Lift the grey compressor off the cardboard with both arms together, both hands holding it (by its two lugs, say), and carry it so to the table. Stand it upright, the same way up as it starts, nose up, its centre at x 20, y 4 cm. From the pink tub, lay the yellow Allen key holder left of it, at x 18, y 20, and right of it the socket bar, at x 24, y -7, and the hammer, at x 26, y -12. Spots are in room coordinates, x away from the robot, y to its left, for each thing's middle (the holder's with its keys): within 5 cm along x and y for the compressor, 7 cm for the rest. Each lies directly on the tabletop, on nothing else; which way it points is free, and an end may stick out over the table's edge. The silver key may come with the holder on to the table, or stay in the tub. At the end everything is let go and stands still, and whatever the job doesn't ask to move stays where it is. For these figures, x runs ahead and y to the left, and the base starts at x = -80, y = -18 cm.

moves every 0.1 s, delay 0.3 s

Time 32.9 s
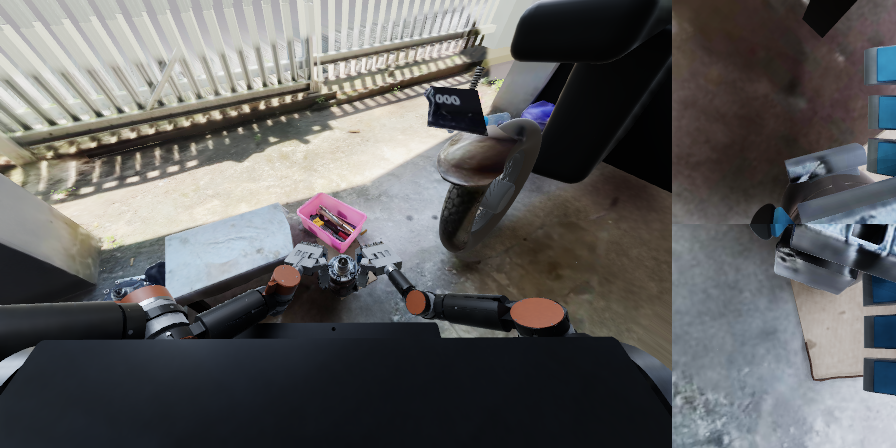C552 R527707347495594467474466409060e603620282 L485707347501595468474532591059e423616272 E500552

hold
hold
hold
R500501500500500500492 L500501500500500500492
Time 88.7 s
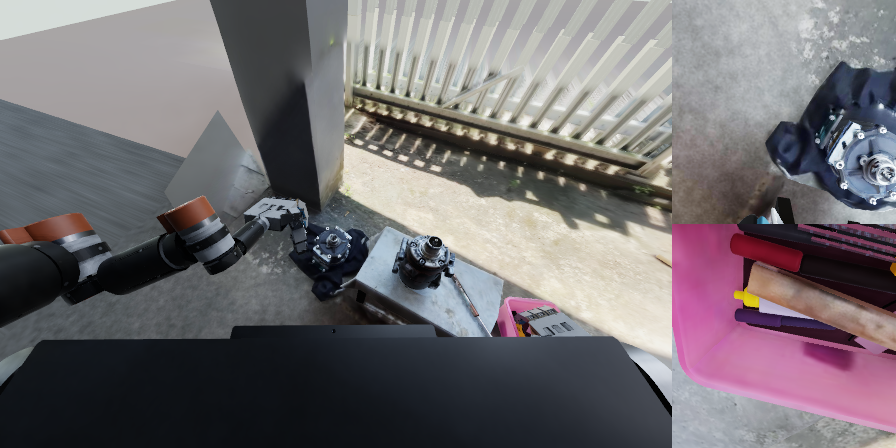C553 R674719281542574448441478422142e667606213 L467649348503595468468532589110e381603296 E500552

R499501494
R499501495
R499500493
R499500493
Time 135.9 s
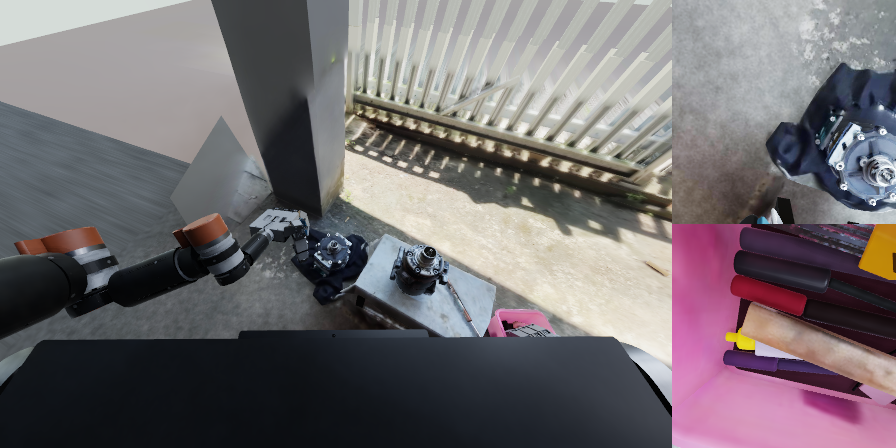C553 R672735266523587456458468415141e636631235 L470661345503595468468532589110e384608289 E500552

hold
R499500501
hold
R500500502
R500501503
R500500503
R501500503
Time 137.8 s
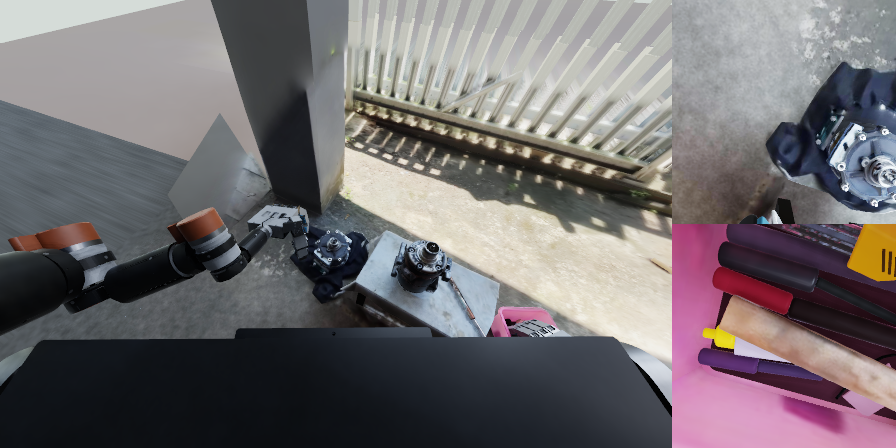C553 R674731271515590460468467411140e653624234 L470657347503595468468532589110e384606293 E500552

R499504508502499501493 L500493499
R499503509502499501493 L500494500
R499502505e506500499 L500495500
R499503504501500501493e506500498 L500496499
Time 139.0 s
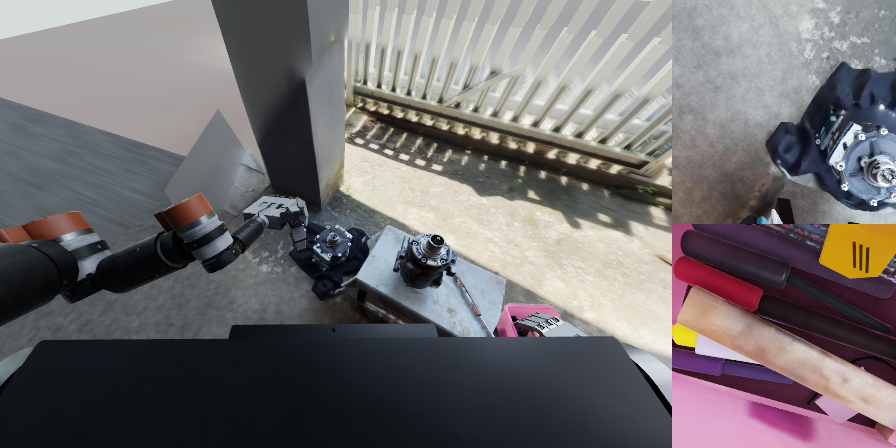C552 R674727280511593466473470408116e660623238 L471649348504595468468532589110e385604297 E500552

R499503503
R499502502501500501500
R499501503501500501494
R500502503501500500494
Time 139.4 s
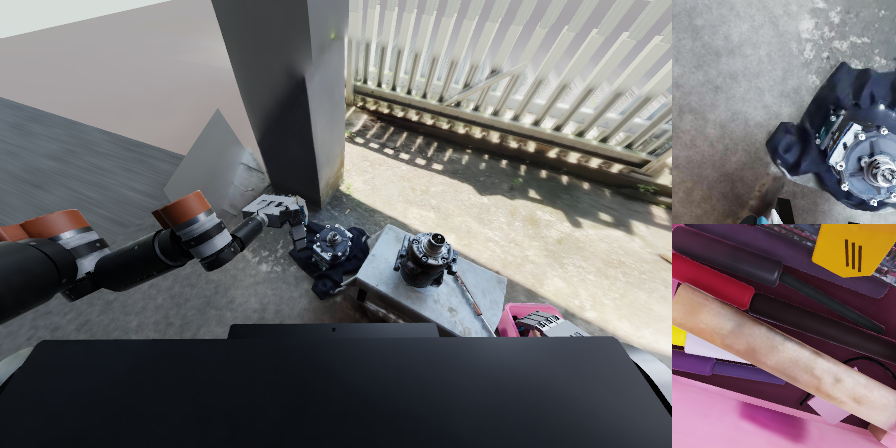C553 R671723278510594467474471408110e657620234 L469645346503595468468532589110e382601296 E500552

R500502503
R499502502
R499502502
R499502502501500501495
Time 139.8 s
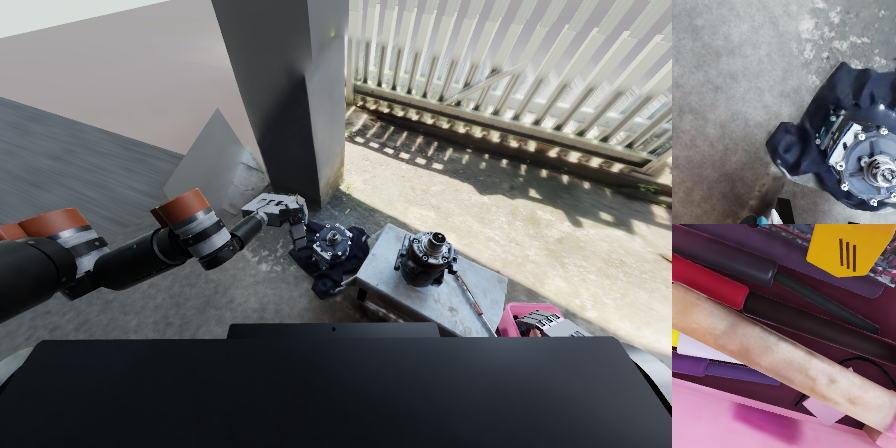C553 R676720279510594468473472408103e661618235 L474642348503595468469532590110e387598299 E500552

R499502503501500501495
R500502502
R499501502
R499502502
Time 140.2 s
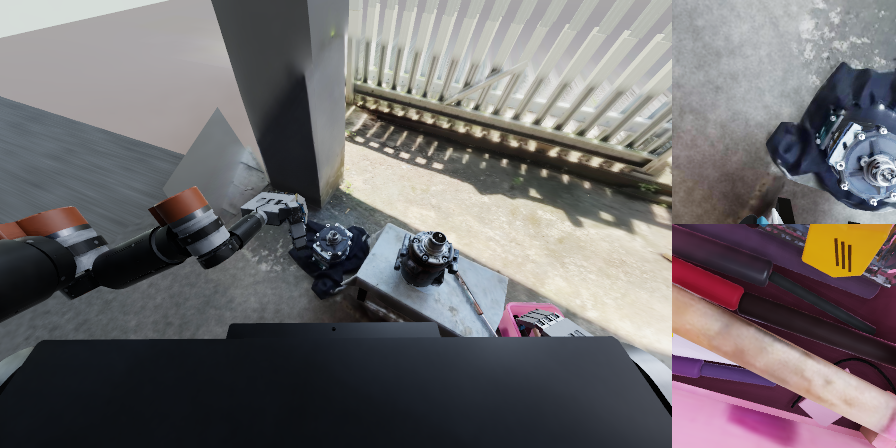C553 R675720280509595469473472408100e661618235 L474641348503595468469532590110e387598299 E500552

R499502503501499500494
R499502503501499500494
R499502502
hold
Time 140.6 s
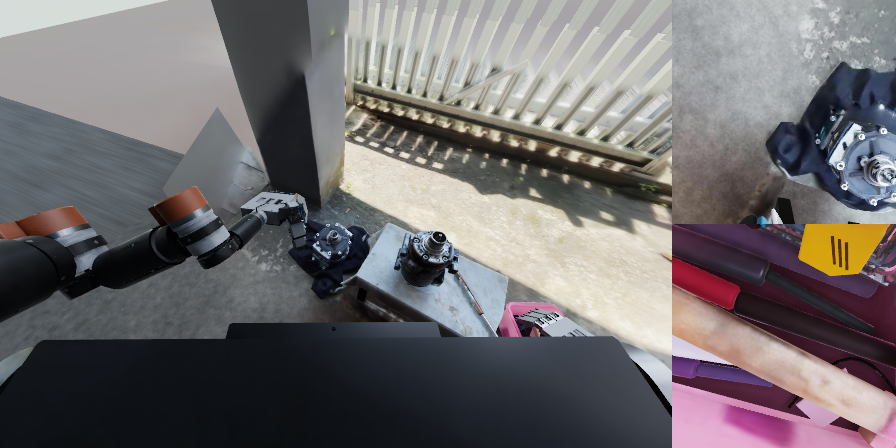C553 R675720281509595469473473408097e661618236 L474640348503595468469532590110e387597300 E500552

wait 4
R500501500
R500501500501500501500
R500502500
R501504500
R501502500502500501500
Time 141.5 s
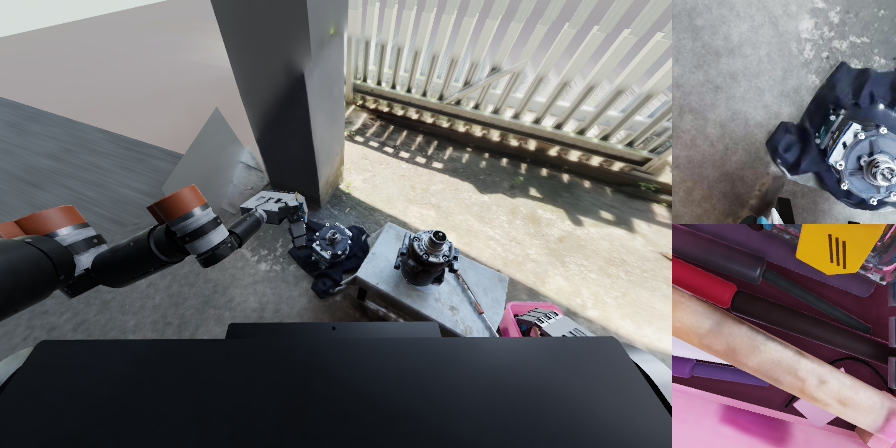C553 R675719282509595470474473407091e661618236 L474639348503595468469532590110e387597300 E500552

R501502500
R500502500
R500501500
R500501500501500501500 L500498500
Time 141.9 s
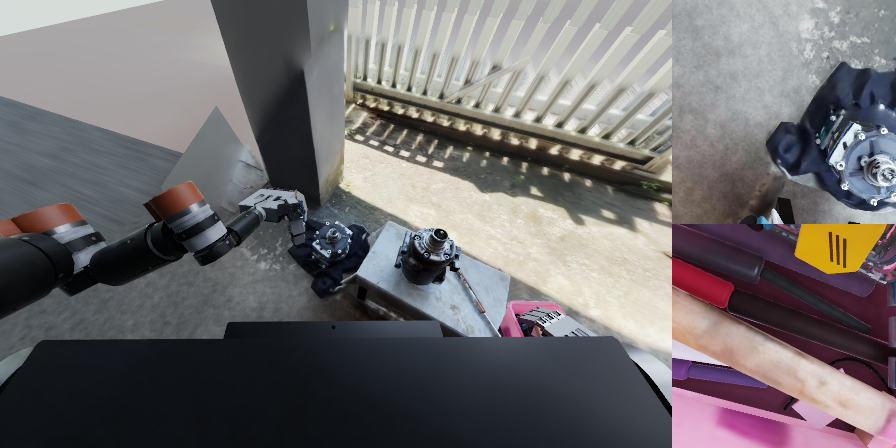C553 R671722280508596472475475406091e658622234 L469642344503595468468532589110e383600295 E500552

R499500501
R500501501501500500495
R500500501501500500495
hold
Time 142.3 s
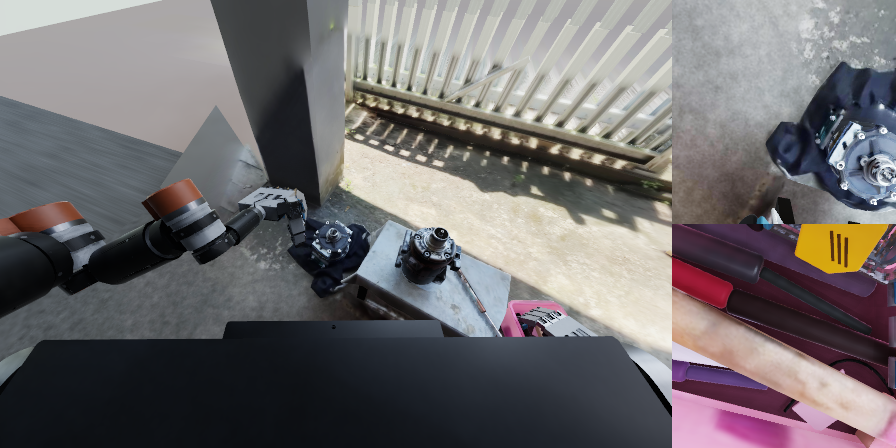C553 R668720283508596472475475406091e655620236 L467638348503595468469532590110e381597300 E500552

R499500501
R499500501501500501496
hold
hold
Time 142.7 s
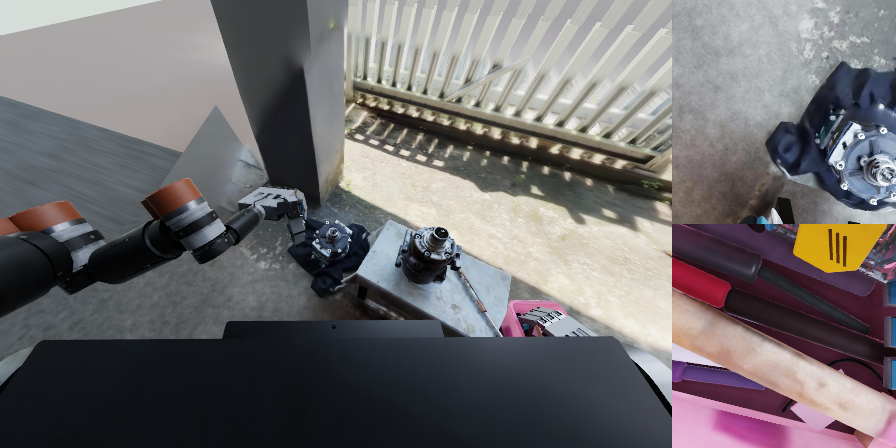C553 R668720283508596473475476406086e655620236 L467638348503595468469532590110e381597300 E500552

hold
hold
hold
hold
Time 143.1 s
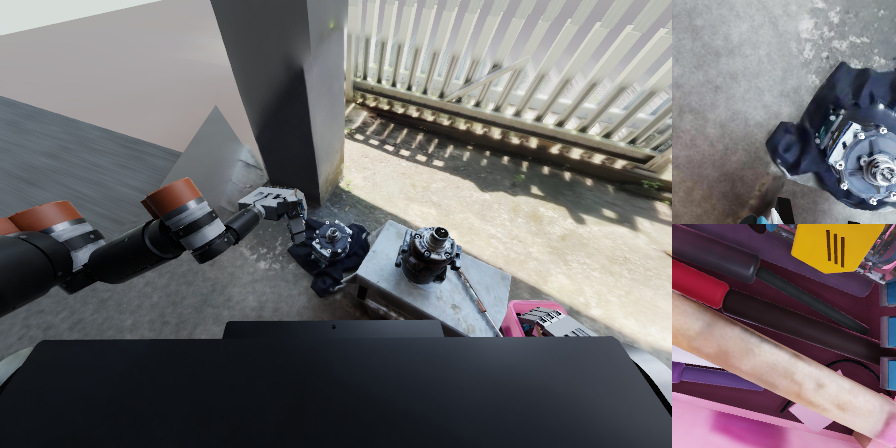C553 R668719283508596473475476406083e655620236 L467638348503595468469532590110e381597300 E500552

hold
R500500501
hold
R500501501500500500493
R500501501500500500493
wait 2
R500501500500500500493
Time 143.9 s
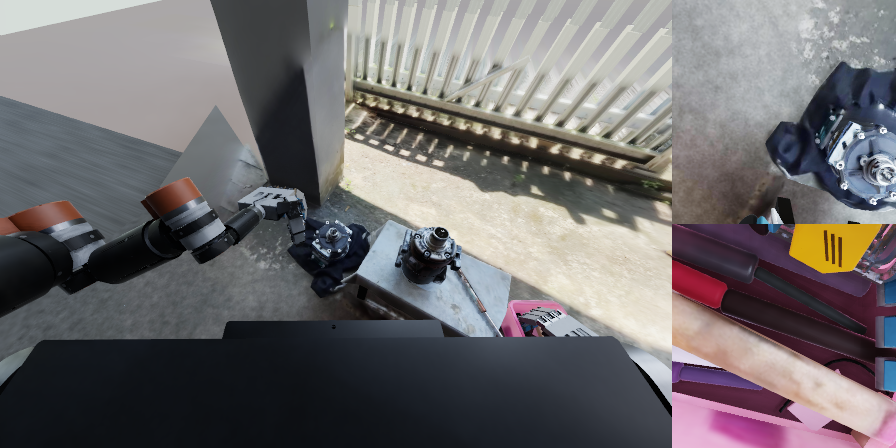C553 R668719283507596474475476406076e655620237 L467638348503595468469532590110e381597300 E500552

R500501500500500500493
hold
hold
hold
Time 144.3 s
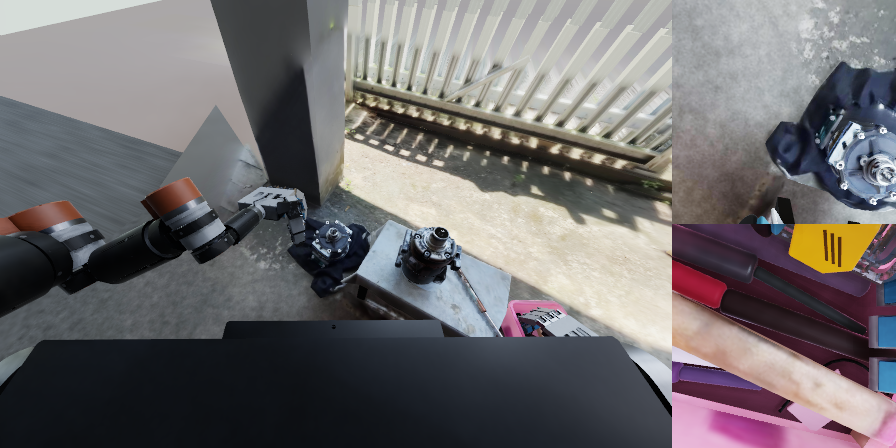C553 R668719284507596474475476406070e655620237 L467638348503595468469532590110e381597300 E500552

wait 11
R500500501
hold
R500501501500500500495
R500501502500500500495
hold
R500500501
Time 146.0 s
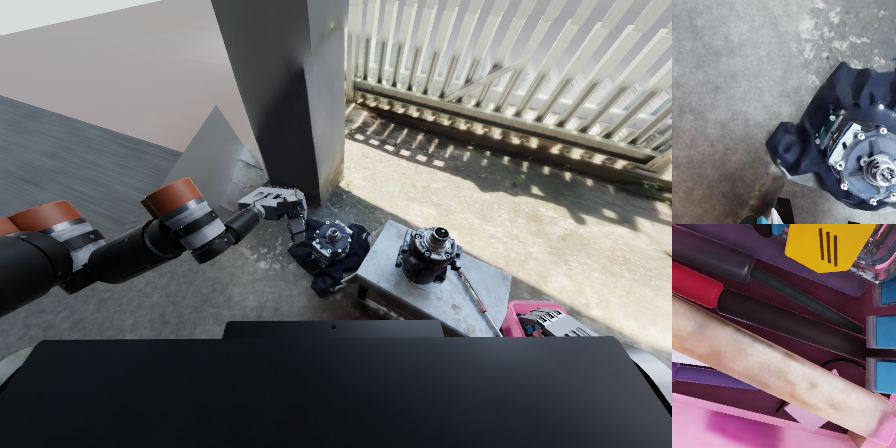C553 R668719284507596474475476406068e655620237 L467638348503595468469532590110e381597300 E500552

R500500502
R500500502
R500500501500500500495
R500501501500500500495
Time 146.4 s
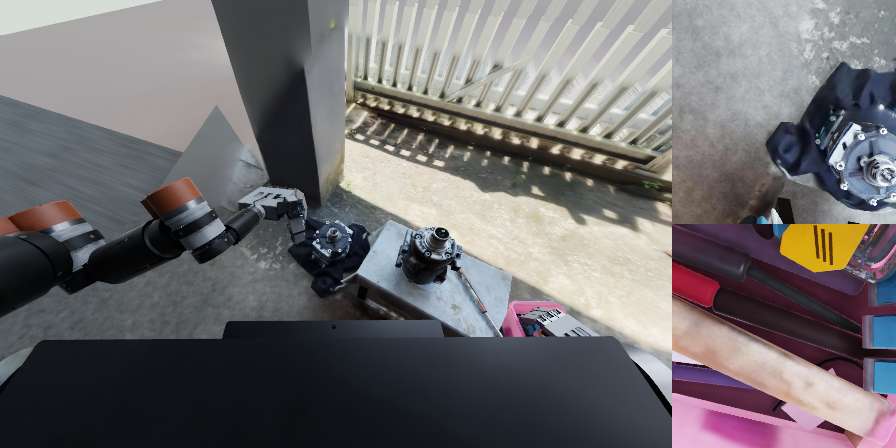C553 R668719284507596474475476406064e655620237 L467638348503595468469532590110e381597300 E500552

hold
hold
hold
hold
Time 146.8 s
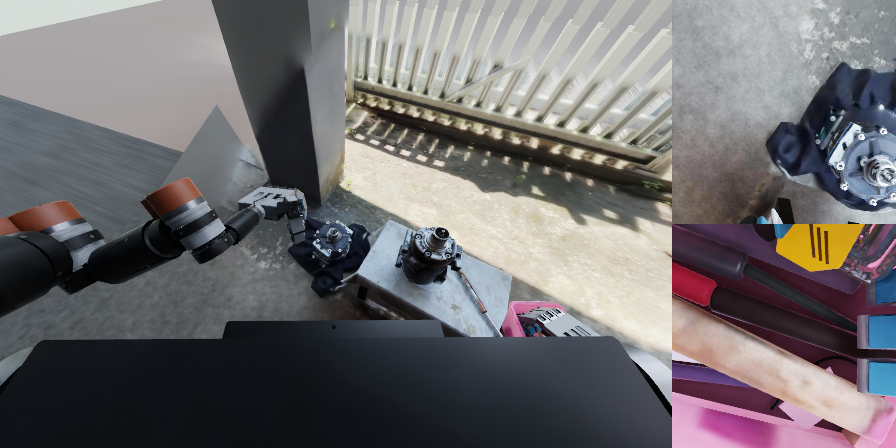C553 R668719285507596474475476406059e655620237 L467638348503595468469532590110e381597300 E500552

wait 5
R500500500500500500504
hold
hold
hold
hold
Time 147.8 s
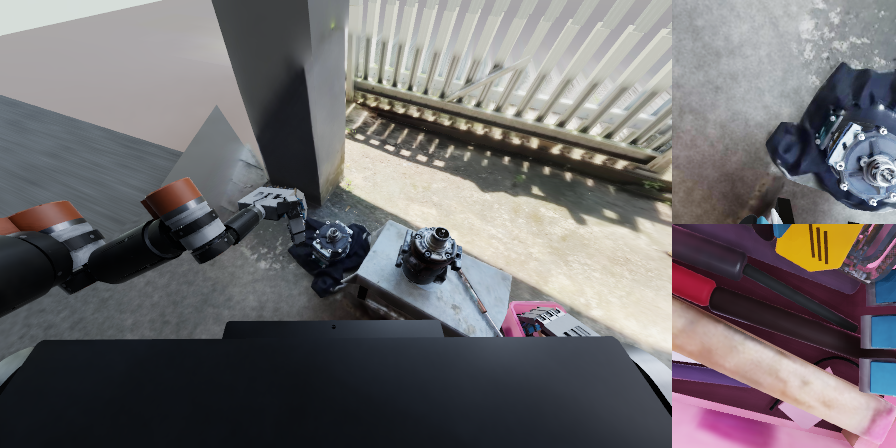C553 R668719285507596474475476406062e655620237 L467638348503595468469532590110e381597300 E500552

hold
R500501500500500500505
R500501499499499500505
R500500499499499500506
R501500499499499499505
R501500498499499499505
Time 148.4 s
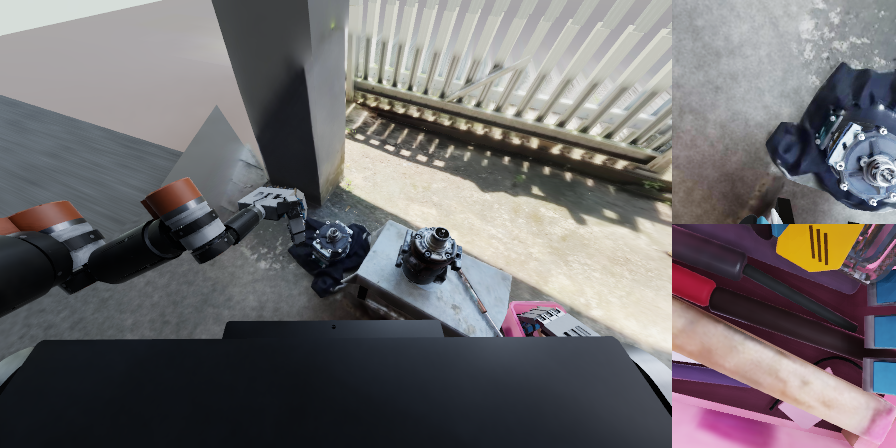C553 R668719285507596473475476406066e655620237 L467638348503595468469532590110e381597300 E500552

hold
R500500498498499499506
R500499497498499499505
R500496497498500499506
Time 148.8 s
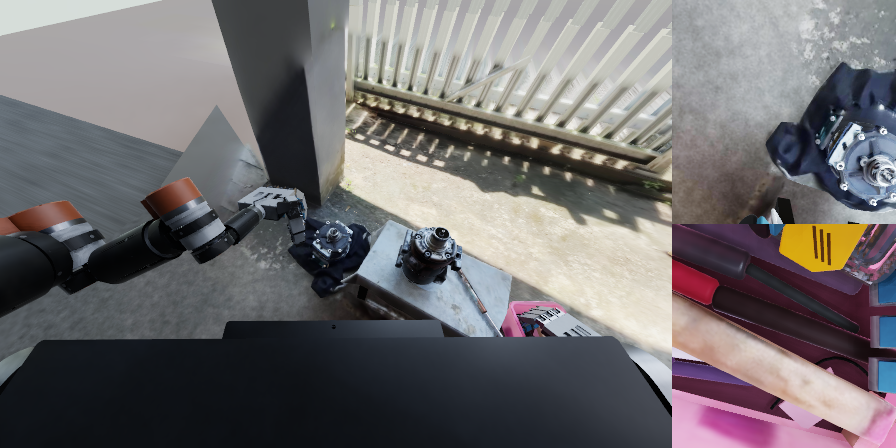C553 R668719284508596473476475406071e655620238 L467638348503595468469532590110e381597300 E500552

R500497497497500499505e532471485
R500495497498499499507e539468482
R503503478493501499505e535473482
R504499488495500499505e521485485 L500502500
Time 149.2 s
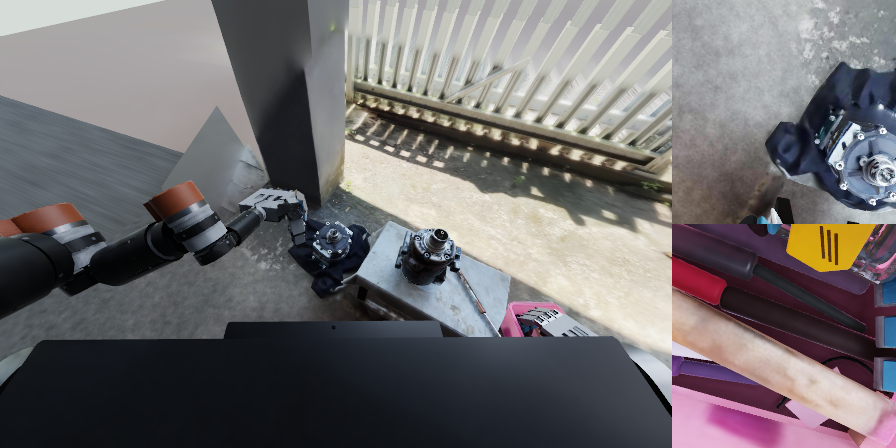C553 R671722283510596472477475406077e659621235 L469641345504595468468532589110e383600295 E500552

R500497500e514491488
R501498501e512493491
R501501500500501500500 L500502501
R500502497499500499500
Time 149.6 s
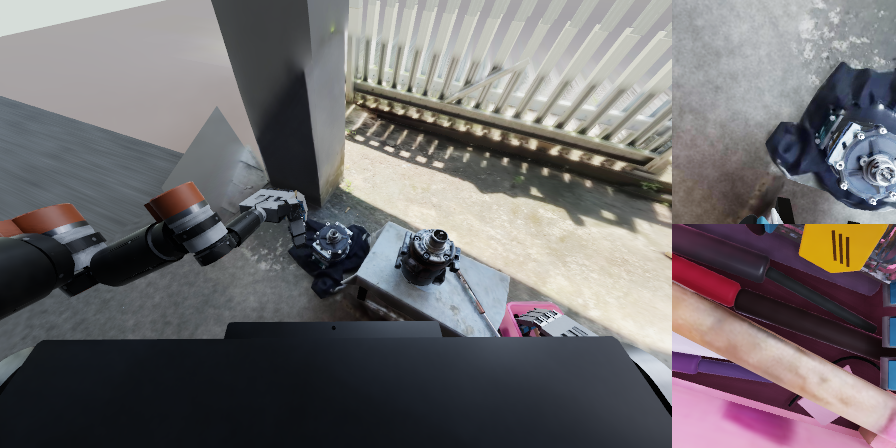C553 R671722279512594467477470407085e667614232 L469642344503595468468532589110e383600295 E500552

R500501498
R500501498
R501501497499500499500
R501501498
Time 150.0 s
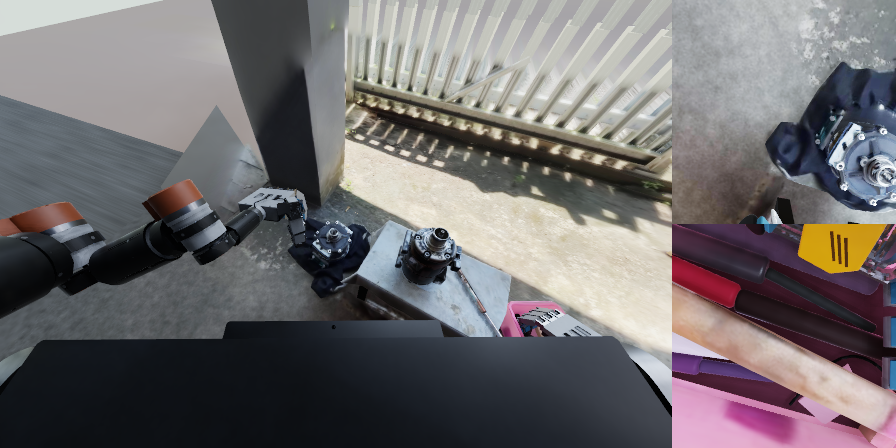C553 R668718282511594467475470408086e667608232 L467639348503595468469532590110e381598300 E500552

R500501498
R501502497
R501502498
R501502498
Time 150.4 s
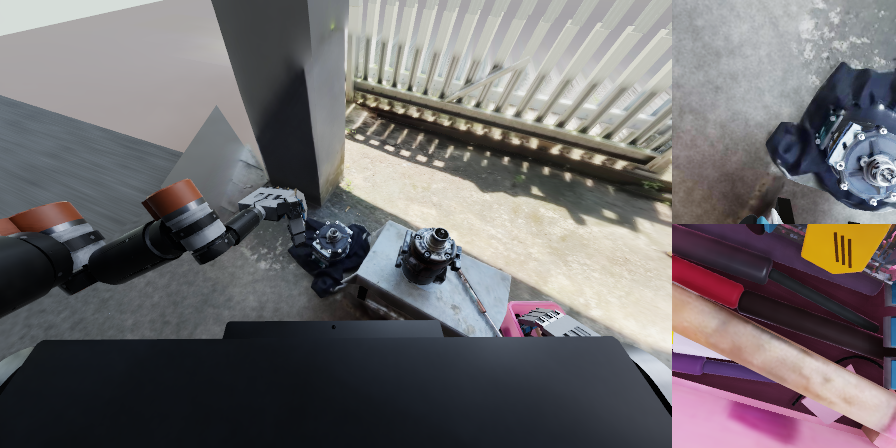C553 R668718281512593466475470408086e668607232 L467638348503595468469532590110e381597300 E500552

R501501498
hold
hold
hold
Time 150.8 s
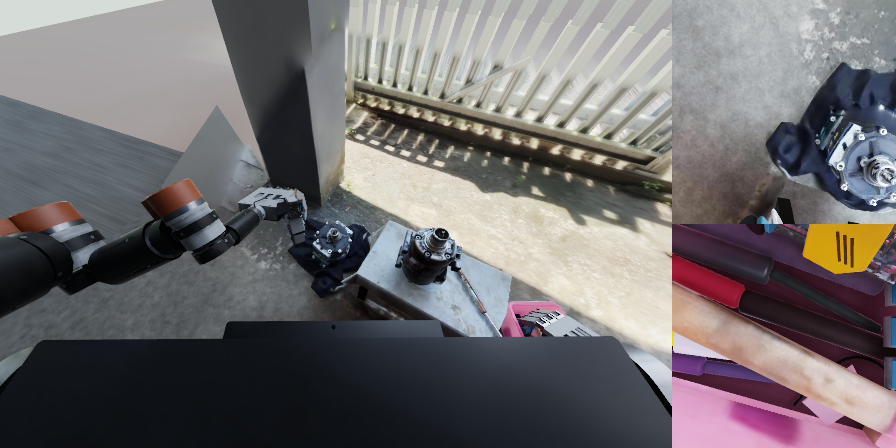C553 R669719281512593466475470408087e667608232 L467638348503595468469532590110e381597300 E500552

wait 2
R500500499
R500499499
R500498499501500501500
R500497500
R500498499501499500500
R500498499
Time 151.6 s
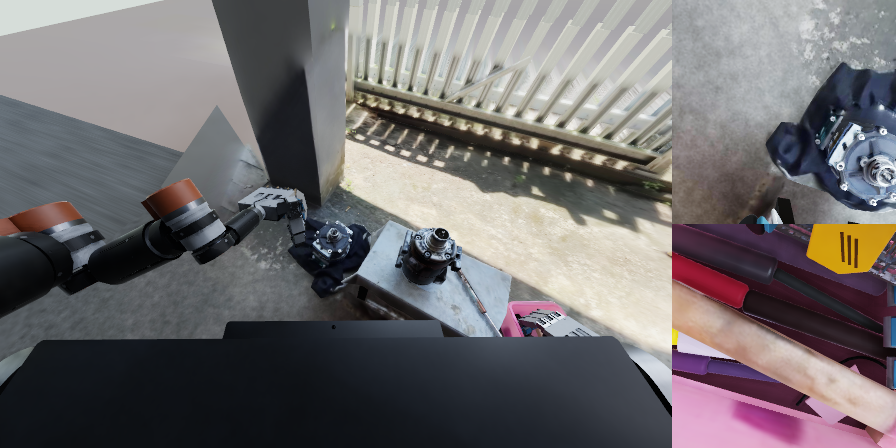C553 R669718280512593466475470408088e668607231 L467638348503595468469532590110e381597300 E500552

R499498499501500501500
R499498499
R499498499502500501500
R499497499503500501500
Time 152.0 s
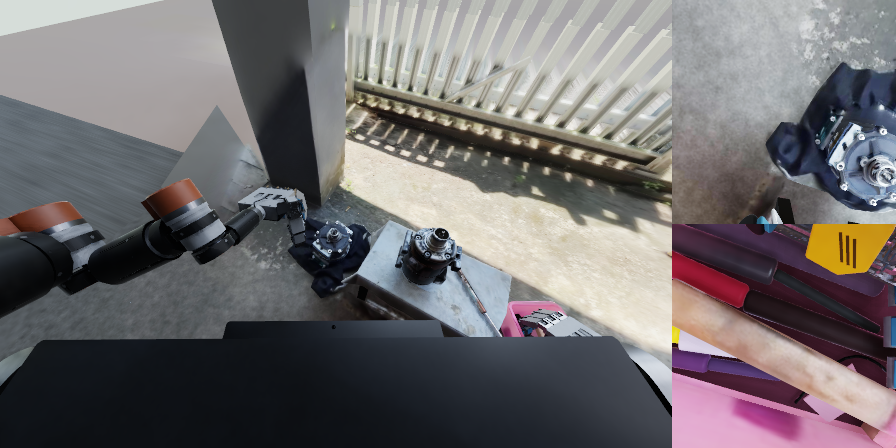C553 R669717280512594468476471407088e668607231 L467638348503595468469532590110e381597300 E500552

R498498498502500500500
R498499498502501500500
R498498499502501501500
R498498499502500501500
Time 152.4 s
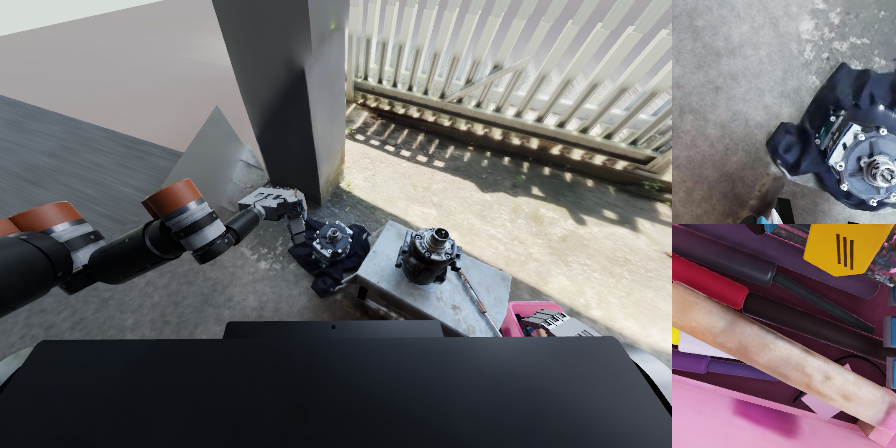C553 R669716279511595471476474406088e667608230 L467638348503595468469532590110e381597300 E500552

R499498498502500500500
R498498498502500500500
R498498499503500501500
R498498499
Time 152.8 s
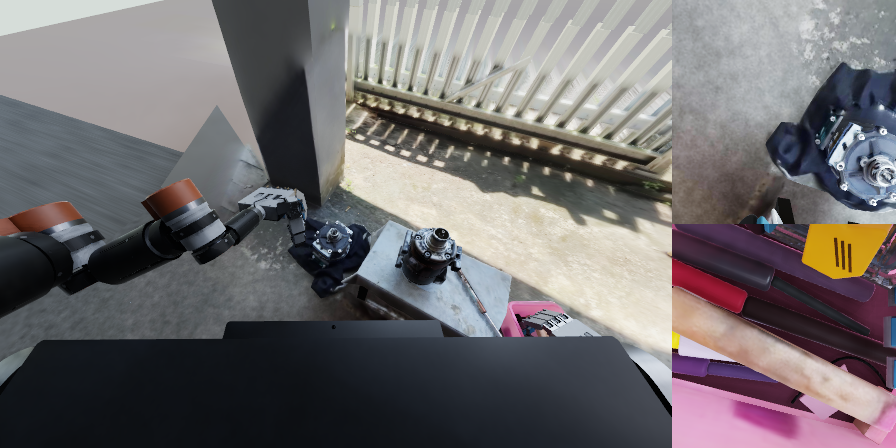C553 R668715279510596474476477406088e667608228 L467638348503595468469532590110e381597300 E500552

R498498498502501500500
R499498498
R498498498502501501500
R499497499
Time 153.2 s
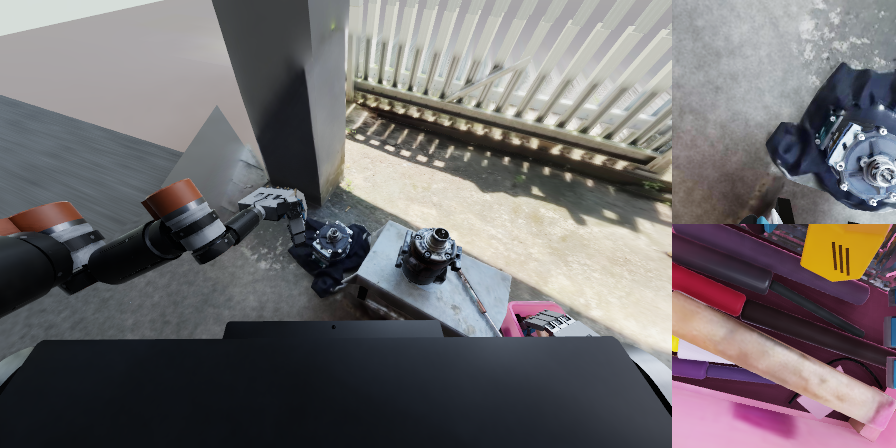C553 R667714278510597477475480405088e667608227 L467638348503595468469532590110e381597300 E500552

R499498498502500500500
R499499499
R498500499
hold
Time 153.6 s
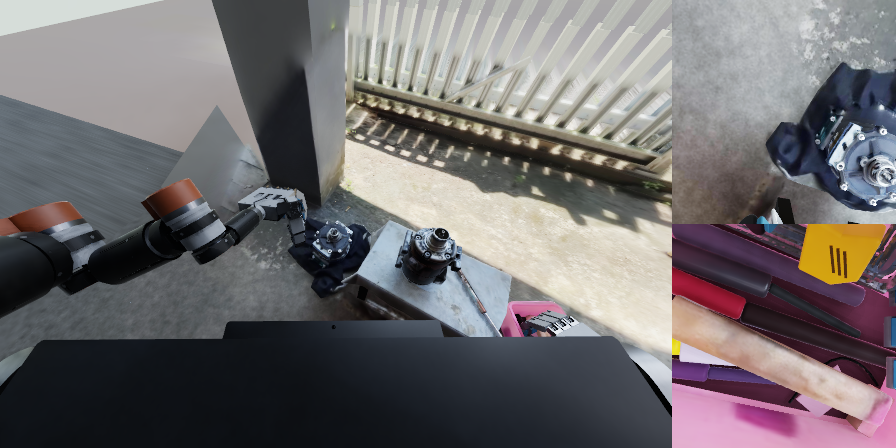C553 R667712278509598480475483405089e667608225 L467638348503595468469532590110e381597300 E500552

hold
hold
hold
R500501500
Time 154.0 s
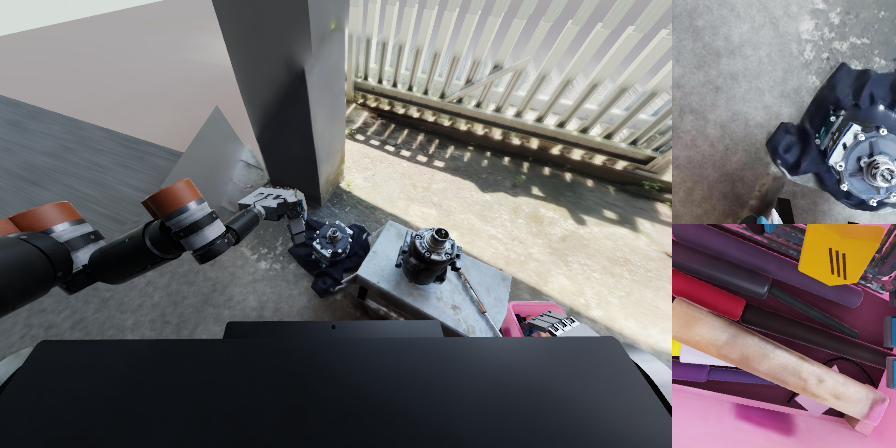C553 R667712277509598481475484405089e666608225 L467638348503595468469532590110e381597300 E500552

R500502501
R500503502498500500500
R501504502496500500500
R501504503497499499500
R501504503497499499500
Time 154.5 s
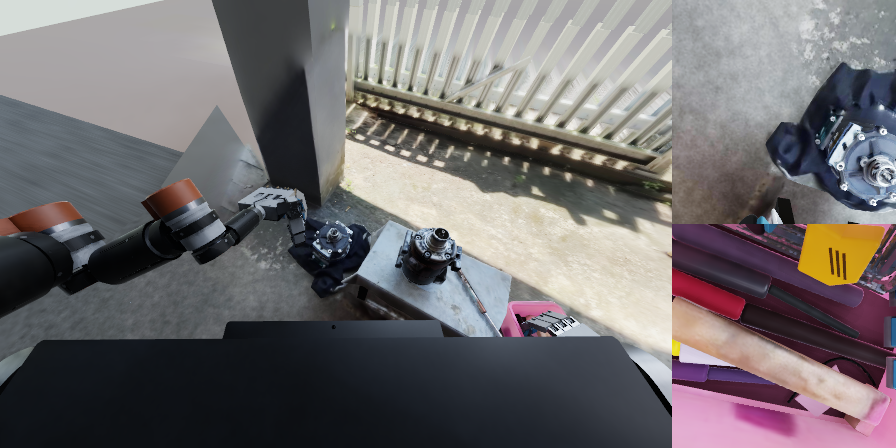C553 R667712278509598480474483405089e666608225 L467638348503595468469532590110e381597300 E500552

R501504502497500500500
R501504502497500500500
R500505503497500500500
R500504503497499500500
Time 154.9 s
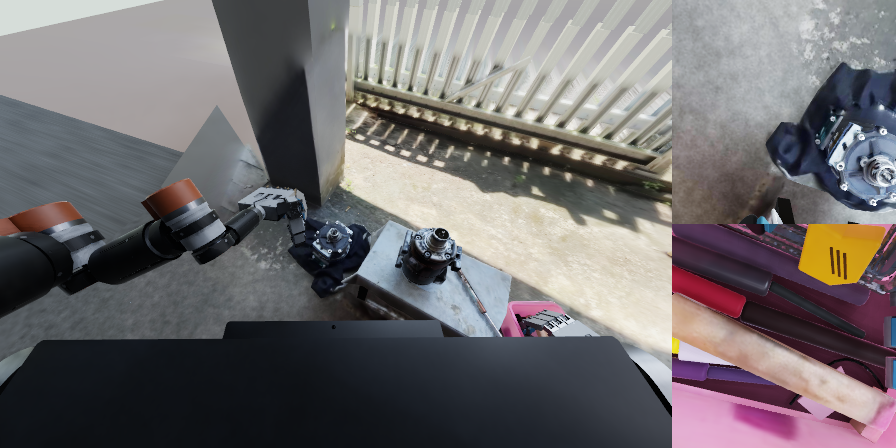C553 R667714279510596475475478406089e668607227 L467638348503595468469532590110e381597300 E500552

R501504502497499499500
R501504502498500499500
R500503501
R500503501498500500500
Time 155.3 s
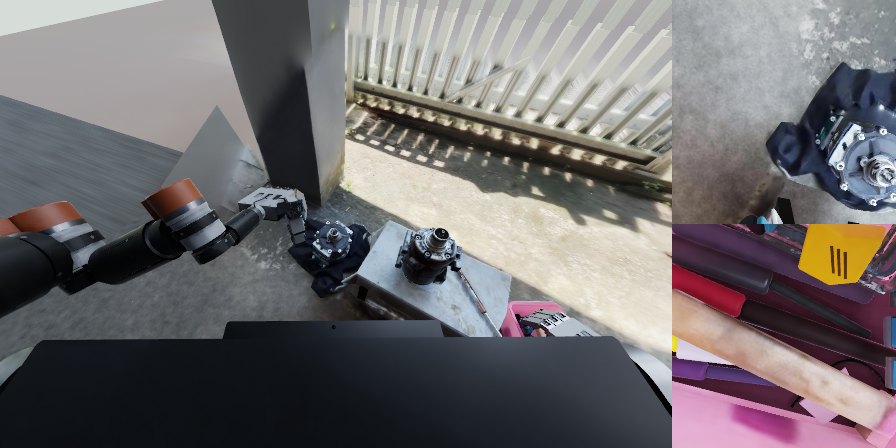C553 R667716280510595471475474407089e668607229 L467638348503595468469532590110e381597300 E500552

R500503502
R500502502
R500503501499500500500
R500503501
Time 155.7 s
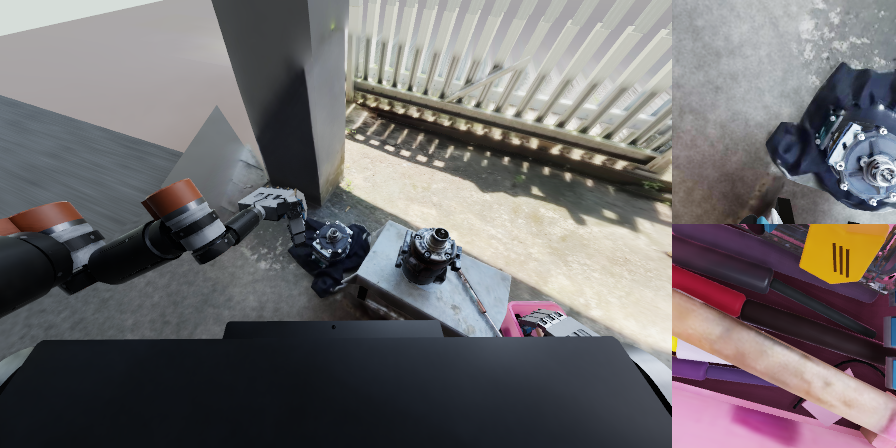C553 R668717280511594468475471408088e668606230 L467638348503595468469532590110e381597300 E500552

R500502502499500499500
R501502501
R501502501499500500500
R500502501
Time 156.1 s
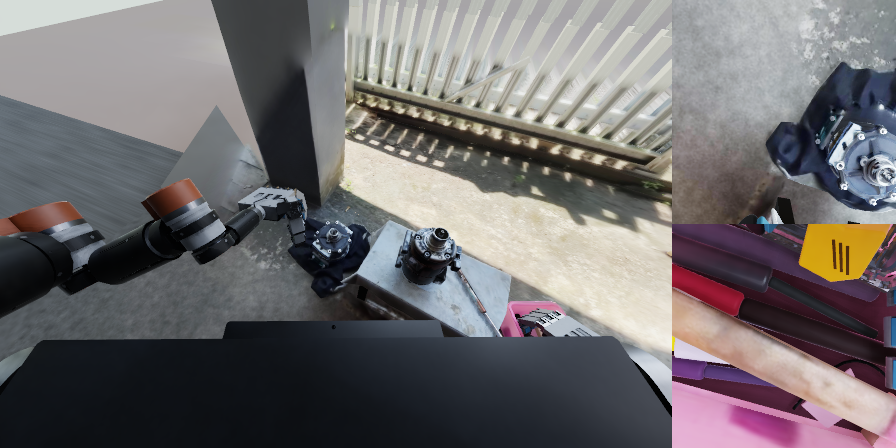C553 R668718281511594467475470408088e668607231 L467638348503595468469532590110e381597300 E500552

R500502500499499499500
R501502499
R501502499
R501502499
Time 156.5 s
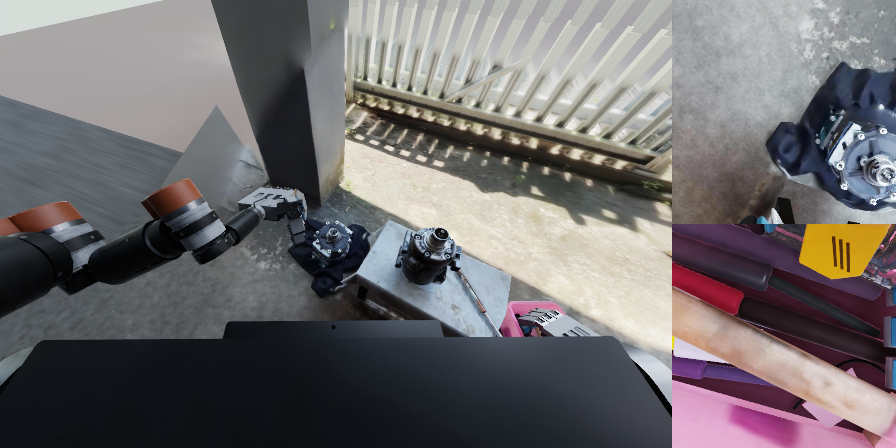C553 R668718281512593465475469408088e668607232 L467638348503595468469532590110e381597300 E500552

hold
R501502499
R501502498
hold
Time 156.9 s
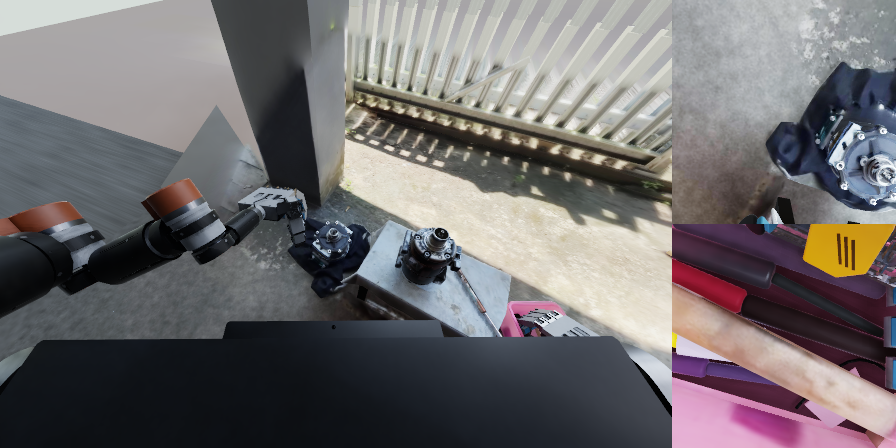C553 R668719281512593465475469408088e668607232 L467638348503595468469532590110e380597300 E500552

hold
R501501499
hold
hold
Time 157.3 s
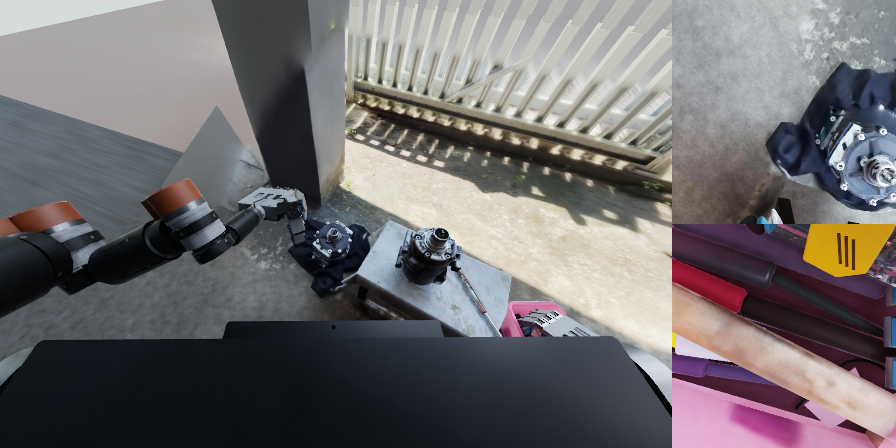C553 R668719280512593465475469408088e668607232 L467638348503595468469532590110e381597300 E500552

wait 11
R501501499499500499500
hold
R500501499500500499495
R500502499500500499495
R501502499
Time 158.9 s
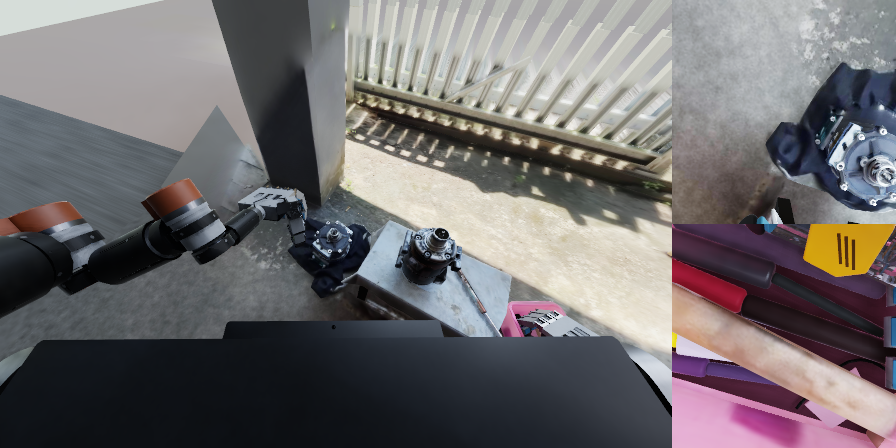C553 R668719280512593464475468409088e668607232 L467638348503595468469532590110e380597300 E500552

R501500500
R501500500499500499500
R500499499
R500498499
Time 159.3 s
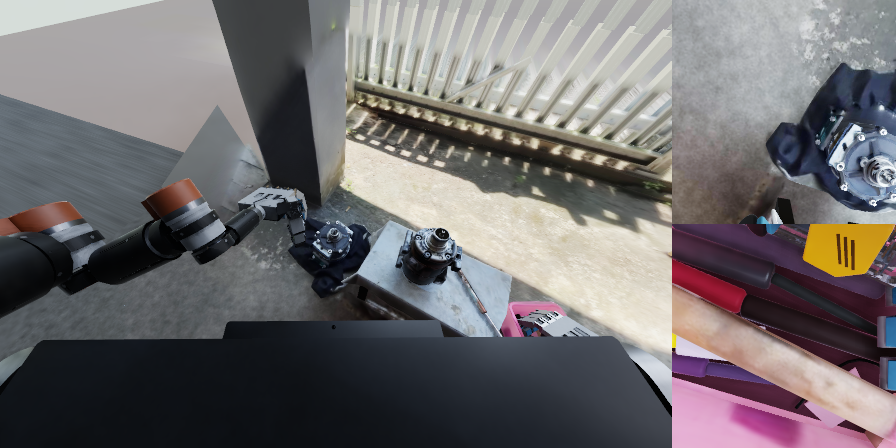C553 R668719280513593464475468409083e668606231 L467638348503595468469532590110e381597300 E500552

R500497499
R500497500499500500495
R500498500499500500495
R500498500
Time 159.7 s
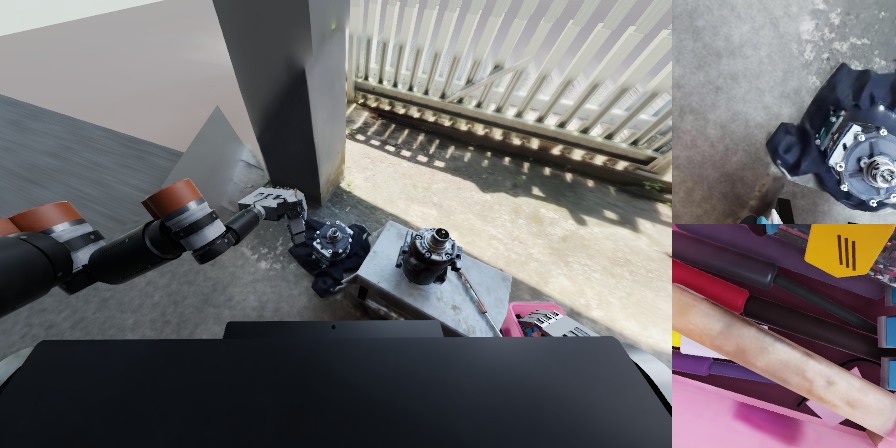C553 R668718280514592463474468409083e670604231 L467638348503595468469532590110e381597300 E500552

R500497500
R500497500
R500498500
R499498500
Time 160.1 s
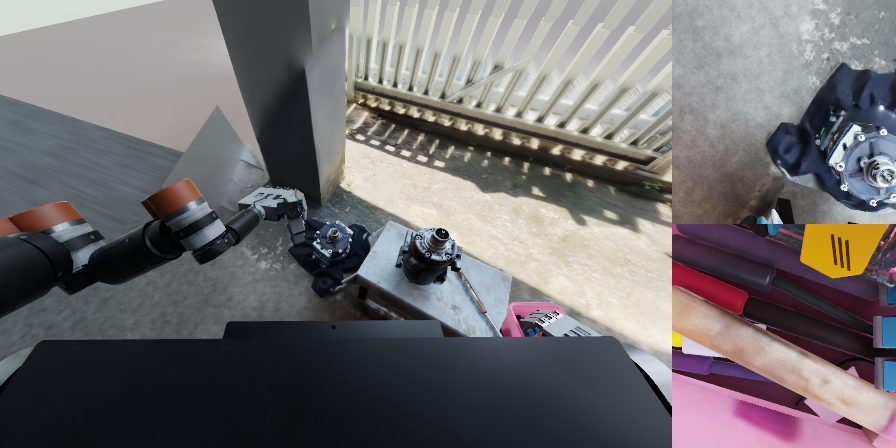C553 R668717280514592463475467409077e671602230 L467638348503595468469532590110e381597300 E500552

hold
hold
hold
hold
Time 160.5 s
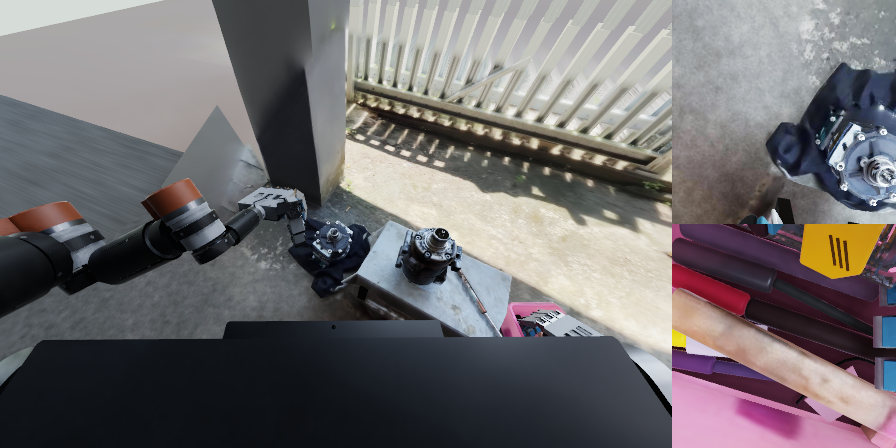C553 R668716280514592463474467409077e672601230 L467638348503595468469532590110e381597300 E500552

hold
R500500500
R500499500500501500500
R500498499501501500495
R499497499501501500495
R499498498
R500498498
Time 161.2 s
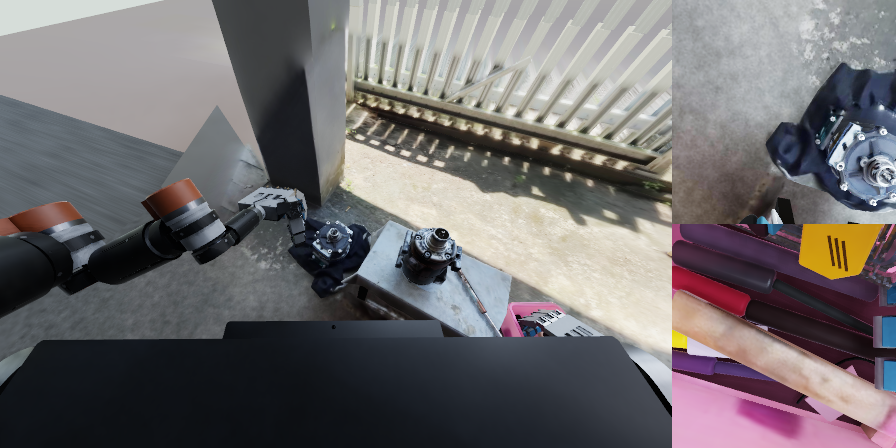C553 R668715280514592463474467409075e672600229 L467638348503595468469532590110e381597300 E500552

R499497499501501500500
R499497499
R499497498
R499497498
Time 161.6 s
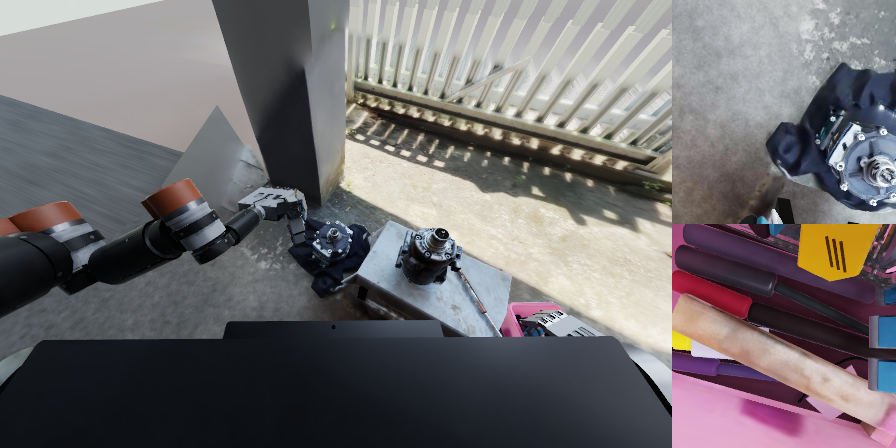C553 R667714279513592464473468409072e673599228 L467638348503595468469532590110e381597300 E500552

R499497498501501500500
R499497498
R499497498
R499497498501501500500
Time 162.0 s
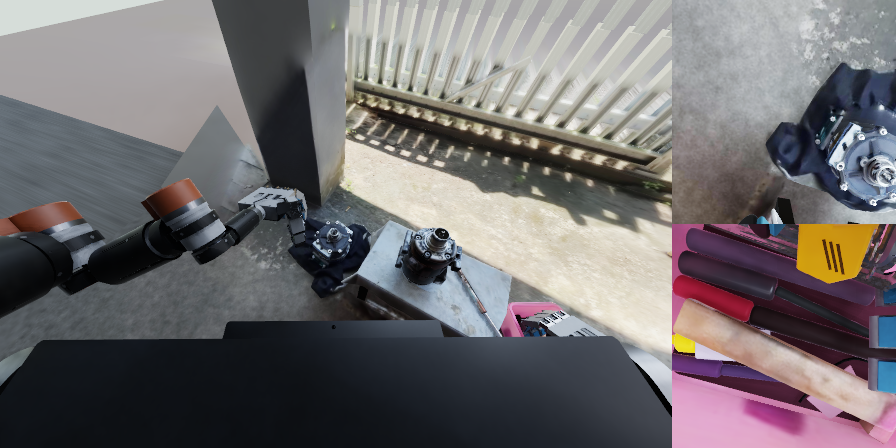C553 R667712279513593464472469409072e674597227 L467638348503595468469532590110e381597300 E500552

R499497498
R499497497501501501500
R499497498
R499498498501500500500
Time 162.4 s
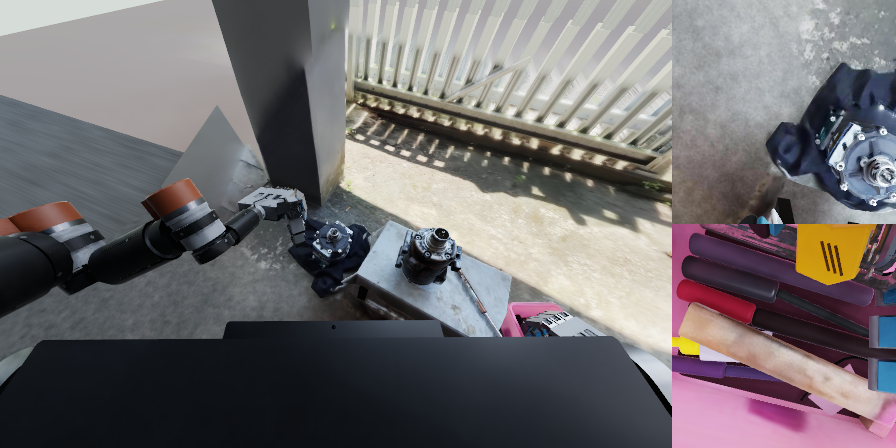C553 R666711278513593466471470409072e675596225 L467638348503595468469532590110e381597300 E500552

R499498498
R499499498
R500500499
hold
